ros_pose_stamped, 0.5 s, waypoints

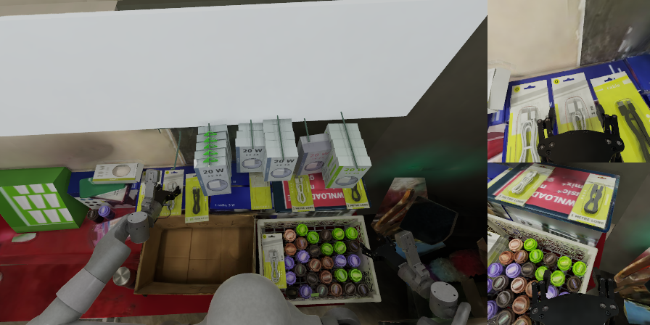R 263 -435 269, 76 30 -58, 38 -92 2, 71. L 515 313 260, 79 -12 -61, -15 -99 0, 71. Camera 71 11 1237, 49 -1 -87, -5 -100 -2
right_pose: {position: {x: 0.2633, y: -0.4346, z: 0.2691}, orientation: {x: -0.870, y: -0.176, z: -0.452, w: 0.082}}
right_gripper: {position: 0.0706}
left_pose: {position: {x: 0.5147, y: 0.3133, z: 0.2596}, orientation: {x: 0.894, y: -0.065, z: 0.443, w: 0.033}}
left_gripper: {position: 0.0706}

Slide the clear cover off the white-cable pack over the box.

left_pose: {position: {x: 0.5144, y: 0.3118, z: 0.2527}, orientation: {x: 0.898, y: -0.056, z: 0.436, w: 0.028}}
left_gripper: {position: 0.0655}
